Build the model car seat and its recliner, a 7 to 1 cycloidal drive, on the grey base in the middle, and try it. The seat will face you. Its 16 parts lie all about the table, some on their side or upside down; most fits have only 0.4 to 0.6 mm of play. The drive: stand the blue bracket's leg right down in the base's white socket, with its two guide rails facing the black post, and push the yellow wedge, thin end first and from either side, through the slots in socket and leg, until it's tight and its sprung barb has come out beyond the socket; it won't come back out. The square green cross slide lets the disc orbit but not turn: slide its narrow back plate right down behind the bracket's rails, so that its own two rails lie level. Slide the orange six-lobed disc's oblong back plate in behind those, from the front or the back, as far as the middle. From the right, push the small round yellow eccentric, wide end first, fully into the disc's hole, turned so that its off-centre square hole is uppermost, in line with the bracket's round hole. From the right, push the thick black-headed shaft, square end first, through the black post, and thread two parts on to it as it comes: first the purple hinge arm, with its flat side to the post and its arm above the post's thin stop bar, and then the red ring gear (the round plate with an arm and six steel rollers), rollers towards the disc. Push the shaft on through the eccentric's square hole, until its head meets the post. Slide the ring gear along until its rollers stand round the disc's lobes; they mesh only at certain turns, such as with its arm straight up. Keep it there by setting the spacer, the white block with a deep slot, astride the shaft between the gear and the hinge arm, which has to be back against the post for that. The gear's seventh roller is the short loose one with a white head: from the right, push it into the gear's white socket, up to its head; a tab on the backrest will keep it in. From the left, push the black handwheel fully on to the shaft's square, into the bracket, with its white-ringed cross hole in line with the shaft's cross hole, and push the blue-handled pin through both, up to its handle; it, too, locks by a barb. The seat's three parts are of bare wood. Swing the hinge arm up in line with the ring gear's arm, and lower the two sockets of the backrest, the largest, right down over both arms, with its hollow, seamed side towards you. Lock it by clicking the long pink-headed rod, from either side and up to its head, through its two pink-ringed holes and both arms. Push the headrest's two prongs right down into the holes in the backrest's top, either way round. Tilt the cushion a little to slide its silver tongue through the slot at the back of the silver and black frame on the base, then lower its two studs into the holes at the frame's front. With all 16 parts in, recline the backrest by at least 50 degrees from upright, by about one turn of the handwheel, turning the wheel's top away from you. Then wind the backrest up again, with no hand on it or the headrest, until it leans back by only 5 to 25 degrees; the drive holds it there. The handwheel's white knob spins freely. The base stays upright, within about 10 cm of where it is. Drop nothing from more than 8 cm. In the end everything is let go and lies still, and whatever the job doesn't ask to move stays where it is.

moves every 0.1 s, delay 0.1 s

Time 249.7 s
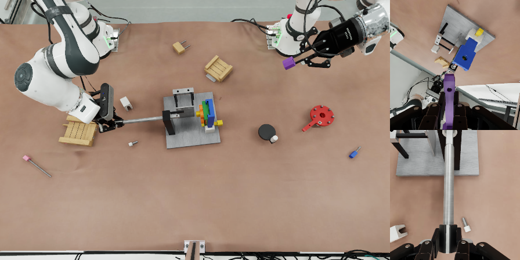C570 R423694329533594504512499401026e372570426 L574642358417553484543543421016e635569484

L467503500511489506490e497500501
L461504498513487507490
L471507498510490504490
L470510497511490504490
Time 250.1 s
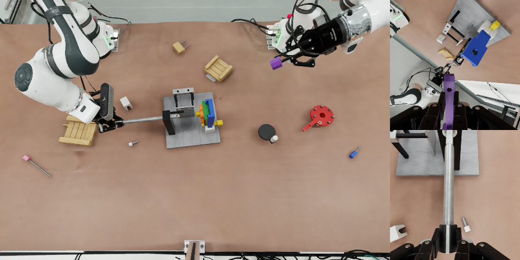C570 R423694329533594504512499401026e372570426 L562640359414547482544553428016e635569484

L468510495512490506490
L461511494514489507490
L471512494512491504490
L469513494513491504490
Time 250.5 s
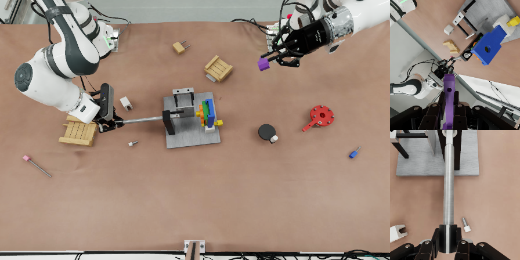C570 R423694329533594504512499401026e372570426 L551640360411541481543563436016e634568482

L466511491513491505490
L459509490515490507490
L468510490512492504490
L467512490513492504490
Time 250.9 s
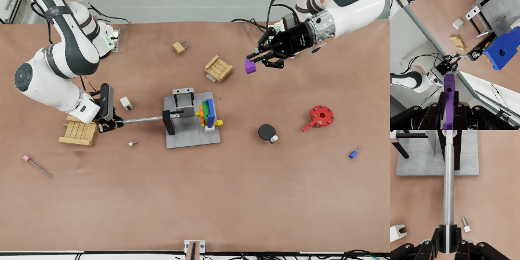C570 R423694329533594504512499401026e372570426 L540641360409536479541573445016e633567477

L465513488514492505490
L459514489515491507490
L468514490512493504490
L467517490512493504490
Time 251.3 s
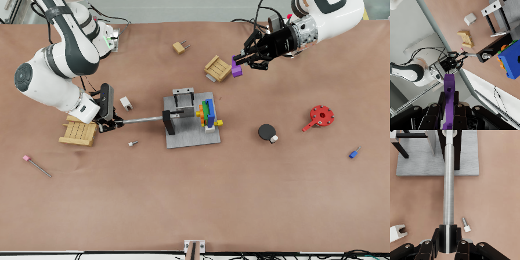C570 R423694329533594504512499401026e372570426 L529641360407530478537582456016e630565470

L465518489513493505490
L459520489515493506490
L469519490511494503490
L468524490512495503490
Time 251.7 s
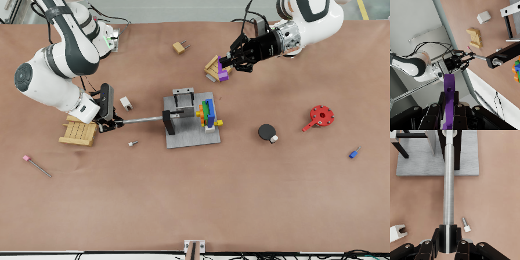C570 R423694329533594504512499401026e372570426 L517643359406524477530589467016e626564463

L467526489512494505490
L462529489514494506490
L471526492510496504490
L471531492511497504490
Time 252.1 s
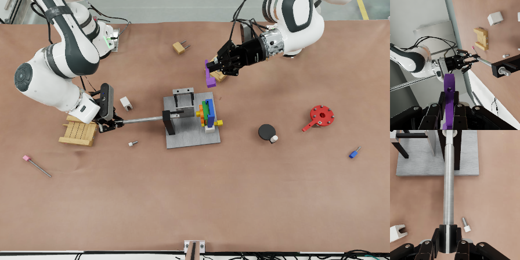C570 R423694329533594504512499401026e372570426 L507647358405519475525595479016e621564454

L472535491512496506490
L469540491513496508490
L470548493514496509490
L472553492514497509490
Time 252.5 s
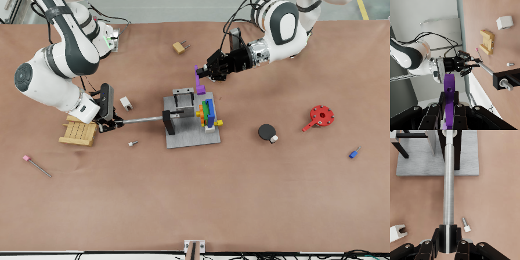C570 R423694329533594504512499401026e372570426 L499654357404514474516598491016e614566444

L474556492515497509490
L482543493511498505490
L482543494511498505490
L482542495511498507490
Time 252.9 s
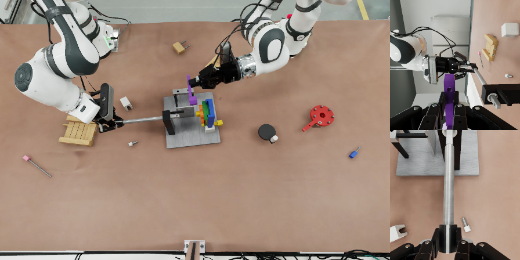C570 R423694329533594504512499401026e372570426 L492667355404507473506600504016e606571431

L481544497512498508490
L484539499511499506490
L486538498508500503490
L488533498506500501490
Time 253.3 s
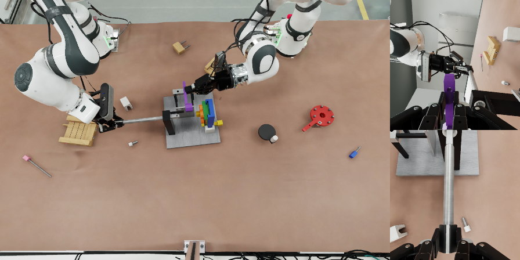C570 R423694329533594504512499401026e372570426 L487676354404502472498599513016e601576421

L490529499504500500490
L491526500503500499490
L493523502
L494521503
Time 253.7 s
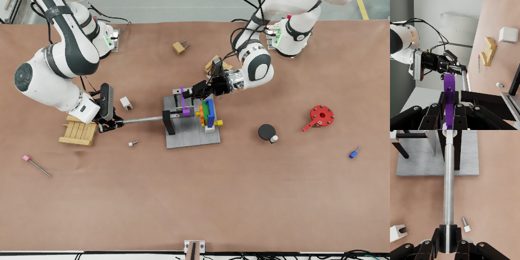C570 R423694329533594504512499401026e372570426 L485683353404501473497599516016e598581416

L495519503
L495519503
L495519503
L495519503e497510488
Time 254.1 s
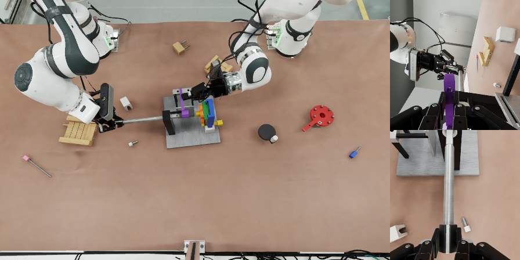C570 R423694329533594504512499401026e372570426 L484686353404501473497599516016e596583414

L496517503e498509489
L498513503
L500511502
L501509501
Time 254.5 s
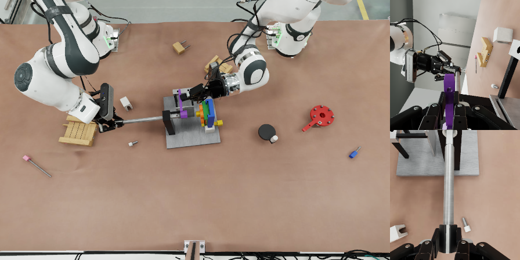C570 R423694329533594504512499401026e372570426 L482688353404501473497599516016e595585412

L501508501
L501509502
L501508502
L501507501
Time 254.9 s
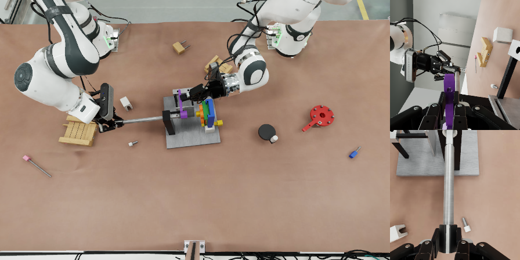C570 R423694329533594504512499401026e372570426 L482689354404501473497599516016e595585411

L501505501
L501502500
hold
hold
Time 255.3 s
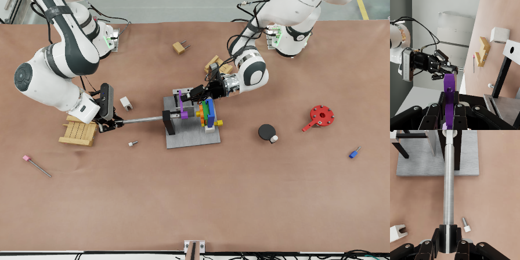C570 R423694329533594504512499401026e372570426 L483690354404502473497598517016e595586411

hold
hold
L499499500
L498499501501500499490
L498500501
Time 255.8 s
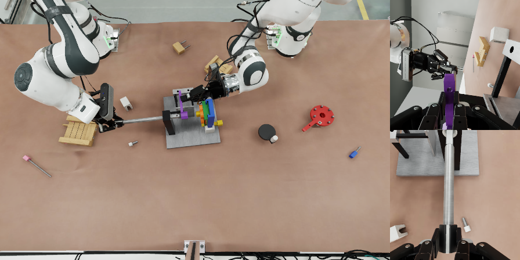C570 R423694329533594504512499401026e372570426 L482691354404503473498598517016e595586411

L498499501
L498499501
L498499501
L498499501
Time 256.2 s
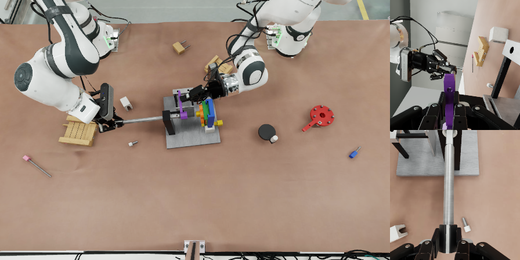C570 R423694329533594504512499401026e372570426 L482691354404504472499598517016e595586411

L498499501
L498499501
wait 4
L498500501
L498500500
hold
L498500499
L498500499
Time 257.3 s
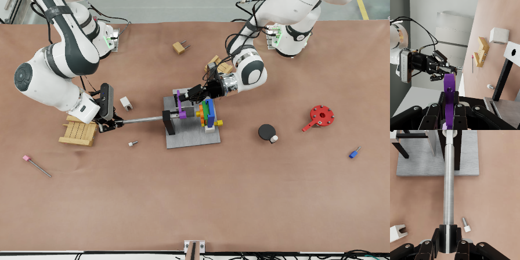C570 R423694329533594504512499401026e372570426 L481690354404504473499598517016e595586411

L497500499
L497501499
L496501499
L495501499
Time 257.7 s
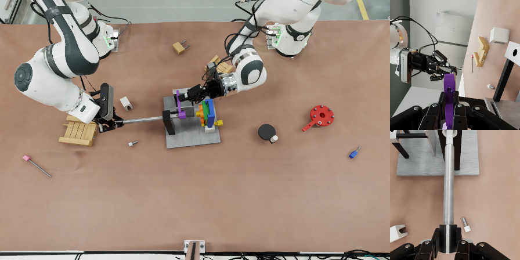C570 R422694329533594504512499401026e372570426 L480690354404504472499598517016e595586411

L496501499
L496501499
L497501499
L497501499
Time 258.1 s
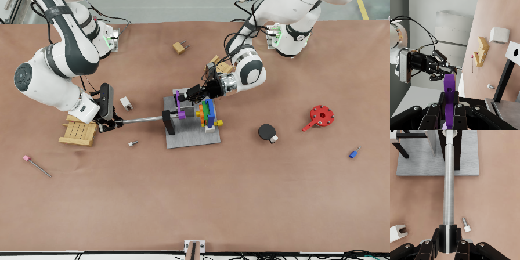C570 R422694329533594504512499401026e372570426 L480690354404504472499598518016e594586411

L497501500
L498501500
hold
hold
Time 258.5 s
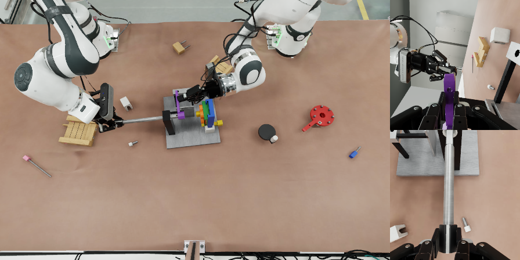C570 R422694329533594504512499401026e372570426 L479690354404504472499598518016e594586411

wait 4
L498503500495500500490
L494506501490500499490
L489506500490500499490
L486505499492499499490
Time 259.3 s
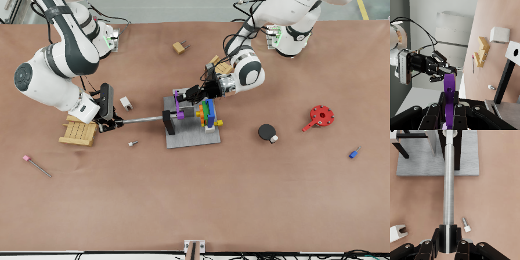C570 R422694329533594504512499401026e372570426 L478691354404503473499599515016e593587411

L487503499495499500490
L488502499496499500490
L489502499496499499490
L489502499497499499490
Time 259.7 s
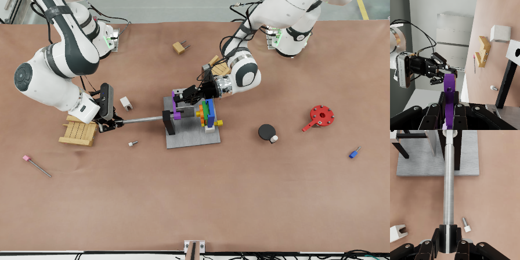C570 R422694329533594504512499401026e372570426 L475691353404502473499599512016e591589410

L490502498497499499490
L490502498497499498490e500505494
L493502499497499498490e502504494
L495502499497499498490
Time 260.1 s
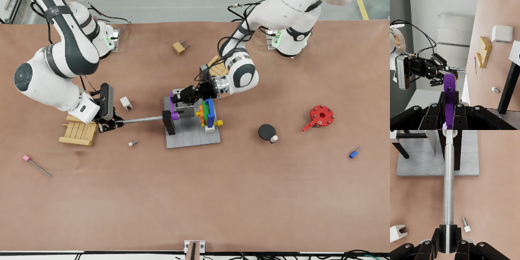C570 R422694329533594504512499401026e372570426 L473691353404501473498599511016e590590409

L497502499498499498490
L499502499
L499502499
L499502499
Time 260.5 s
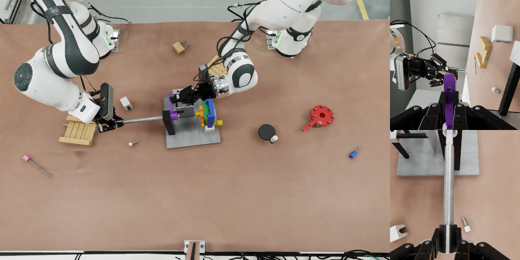C570 R422694329533594504512499401026e372570426 L472692353404502473498599511016e590590409

L499502499
hold
hold
hold
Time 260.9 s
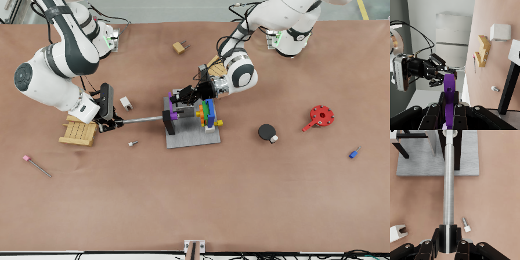C570 R422694329533594504512499401026e372570426 L472692353404502472500600509016e591590408

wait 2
L500500500
hold
L500500500500500500514
L500500500500500500513
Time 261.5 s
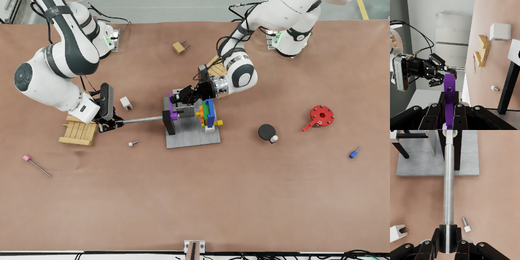C570 R422694329533594504512499401026e372570426 L472692353404503472500600509016e591590408

L500500500500500500513
hold
hold
L502499500
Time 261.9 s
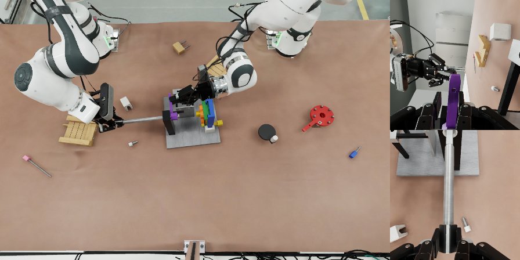C570 R422694329533594504512499401026e372570426 L471692353404502472500600509029e591591408

L502499500
L502499500
L502499500
L502499500
L502499500
L516495504
L530491508499501499500
L533489510
L535465512498505495509
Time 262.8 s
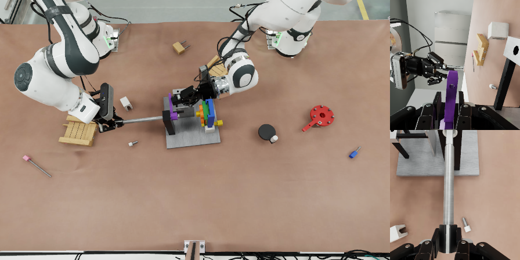C570 R422694329533594504512499401026e372570426 L474693352404504471501600510029e592589408

L534443513496510491509
L530424513496513487509
L530414511496513485500
L524435512498509489500
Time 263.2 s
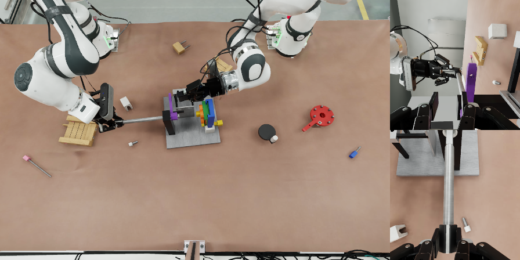C570 R422694329533594504512499401026e372570426 L481680352403511478510599505038e599580416

L525440513498509489500
L525445514498511487500
L534445509498512485500
L544439503498512484500
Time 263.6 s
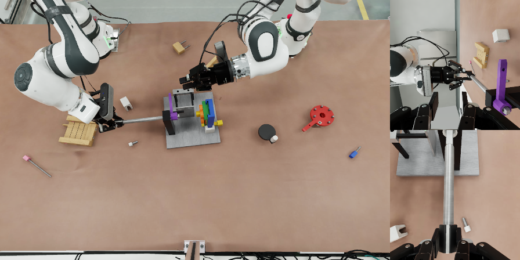C570 R422694329533594504512499401026e372570426 L486661354403522486522598499038e607570432

L557443499497511484500
L565450498497510484500
L564466502498509485500
L560479506500509487500
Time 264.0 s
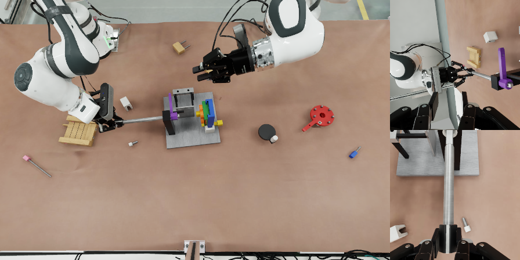C570 R422694329533594504512499401026e372570426 L501643350407536495536593491038e615566444

L556488509500509488500
L541495510501507491500
L541497509501507490500
L544498509501508489500
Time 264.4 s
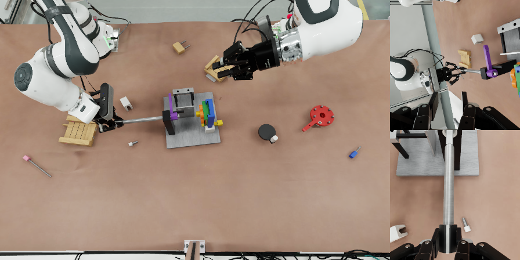C570 R422694329533594503512499401026e372570426 L515637348410544499544589485038e620564450

L550496508501508488500
L541495506502506491500
L542495505502506490500
L544497505501506489500
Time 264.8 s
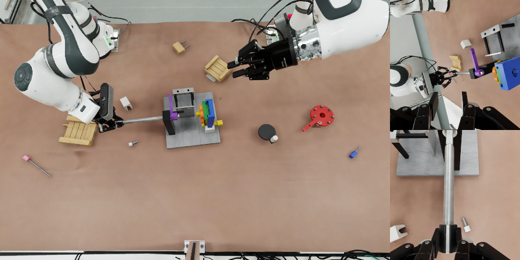C570 R422694329533594503512499401026e372570426 L527636348414552504550584480038e622564453

L550498504501507488500
L541497504502506490500
L543498503502506490500
L545500503501506489500
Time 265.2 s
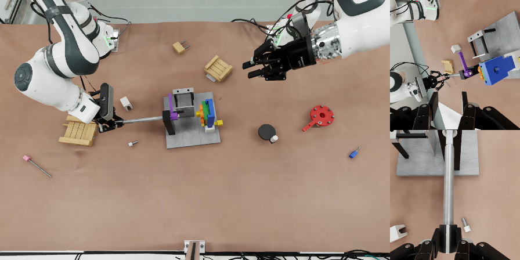C570 R422694329533594503512499401026e372570426 L538636347419558508555580475038e624564454

L551501503501507487500e499500503
L542500504501506489500
L544500503501506489500
L546502503500507488500
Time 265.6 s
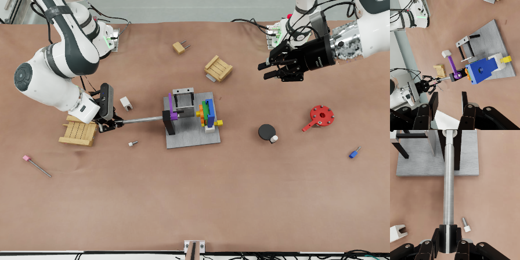C570 R422694329533594503512499401026e372570426 L550635345424564511560575472038e624564453

L551503503499508487500
L542502503500507489500
L544502502500507489500
L548504502500508489500
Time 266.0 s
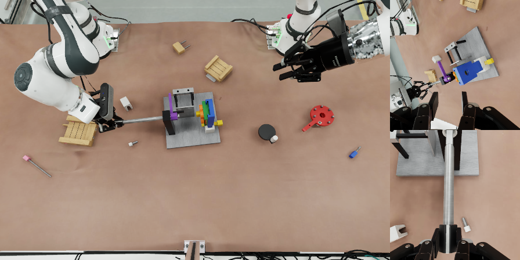C570 R422694329533594503512499401026e372570426 L561635344431571513564569467038e624564453

L554506500499509487500
L545505500500507490500
L545507499501507489500
L548510499501508488500
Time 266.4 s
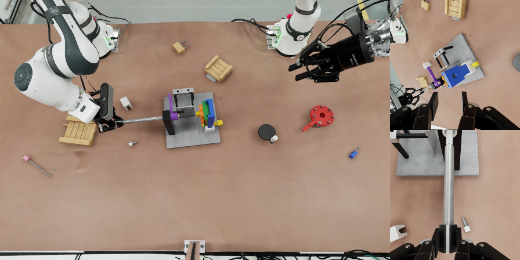C570 R422694329533594503512499401026e372570426 L573635343437577514568562461038e625564453

L553512498501509487500
L544510498502508490500
L545513497502507489500
L548516497501508488500
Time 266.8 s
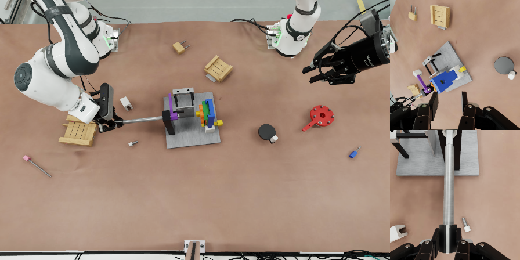C570 R422694329533594503512499401026e372570426 L585637342444582515570556455038e626564451

L553519497501509487500
L544515499502507489500
L544518499502507489500
L546522500502507488500
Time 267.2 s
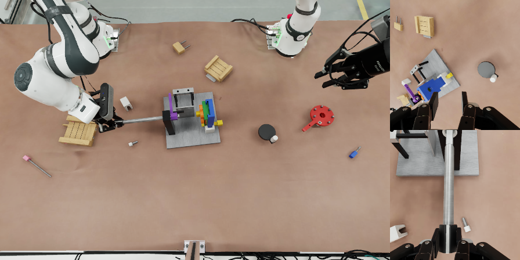C570 R422694329533594503512499401026e372570426 L596641340452586516572549450038e626564449

L550526499501508487500
L541521499501506489500
L539526498501506489500
L539531497500507488500
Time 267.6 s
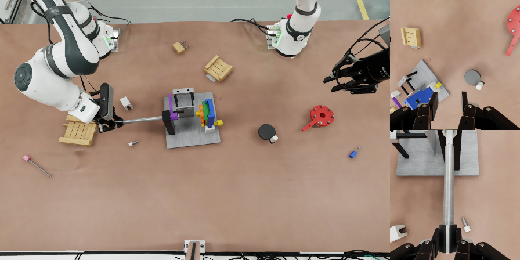C570 R422694329533594503512499401026e372570426 L606647340460590518572542445038e627565446

L543538497500508487500
L535532499500506489500
L532536501500506489500
L530540503500506488500
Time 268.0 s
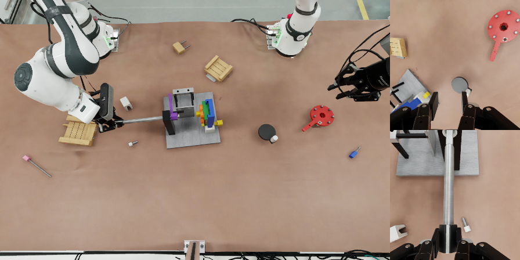C570 R422694329533594503512499401026e372570426 L613655338469593518572535440038e627565443

L531546504499507487500
L525537505500506489500
L521539505500507489500
L519542504500507488500
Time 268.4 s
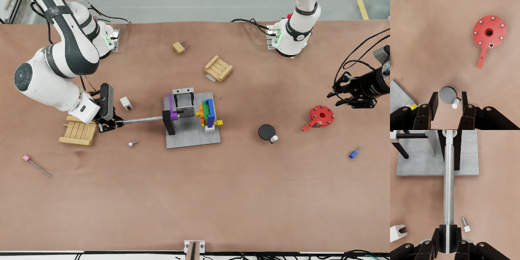C570 R423694329533594503512499401026e372570426 L619666337477596517571528436038e627565441

L519547504499508486500
L516539504500507489500
L515540505500507489500
L516542504499508488500
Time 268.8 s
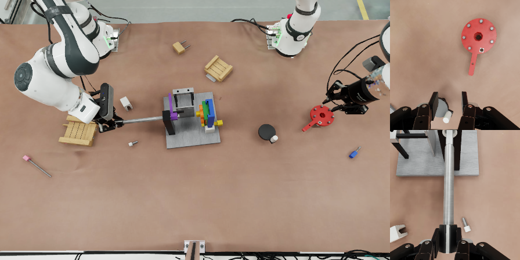C570 R423694329533594503512499401026e372570426 L622677337486598516569521431038e627566439

L517547504499508486500
L514537505500507489500
L513539505500506489500
L515541503499506488500
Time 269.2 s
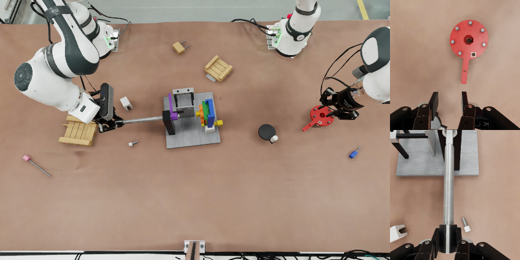C570 R423694329533594503512499401026e372570426 L624689337495599514566514426038e626567435

L516544503499506487500
L513537504500504489500
L511534504500504490500
L511530503500503491500
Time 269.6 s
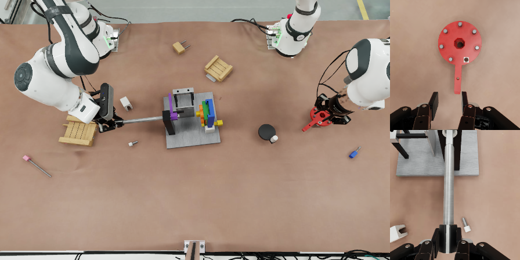C570 R423694329533594503512499401026e372570426 L627700336504599512562507422038e626568430

L510527503499503491500
L510524504499502492500
L509520504500501492500
L509517505500501494500
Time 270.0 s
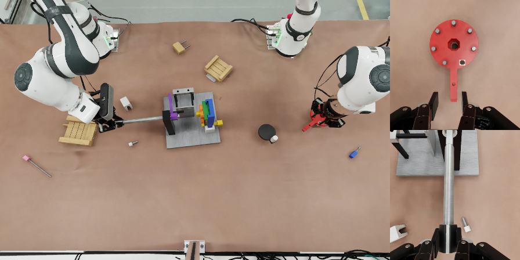C570 R423694329533594503512499401026e372570426 L628707336509599511559503420038e626570426

L508514504500500494500
L508513504500500495500
L509513505501499495500
L509513505501499496500
